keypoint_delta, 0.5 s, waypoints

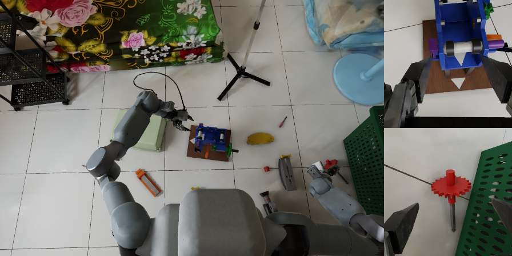R 741 1388 237, 55 72 43, 63 -69 35, 86. L 1 1280 448, 68 72 -14, -21 1 -98, 58. Camera 1515, 0 95 32, 100 0 0

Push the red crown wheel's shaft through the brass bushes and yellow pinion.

R500500500497503498503497502 L525505334393529464478526432
